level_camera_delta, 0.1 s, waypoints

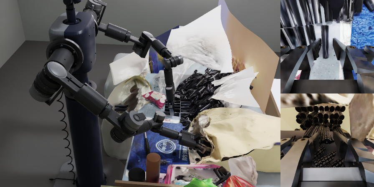R 389 1218 1271, 94 31 -10, -11 0 -99, 33. L 199 1246 1621, 14 99 -3, -22 0 -98, 31. Camera 1273, 0 56 83, 100 0 0

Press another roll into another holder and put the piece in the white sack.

R528489494500500501478 L501499501500500500501
